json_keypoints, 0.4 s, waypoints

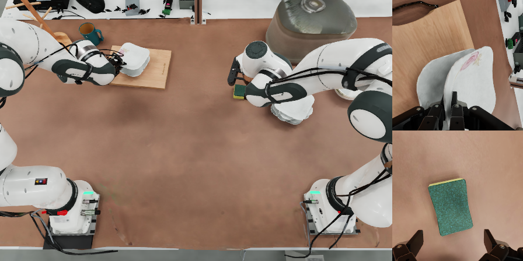R 487 -239 76, 18 -16 -97, 93 -31 22, 88. L 631 378 71, 63 -39 -67, 54 -40 74, 10. Camera -92 7 1032, 36 1 -93, 0 -100 -1
{"right": {"points": [465.5, -220.2, 192.8, 437.0, -222.7, 64.3, 537.1, -255.9, 88.3]}, "left": {"points": [555.6, 425.5, 151.9, 639.0, 372.4, 82.3, 622.6, 384.3, 60.1]}}

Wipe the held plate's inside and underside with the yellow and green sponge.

{"right": {"points": [398.9, -206.5, 209.4, 414.0, -238.3, 89.8, 464.0, -269.4, 123.7]}, "left": {"points": [555.2, 425.1, 141.2, 635.3, 373.4, 67.6, 624.3, 381.4, 52.7]}}
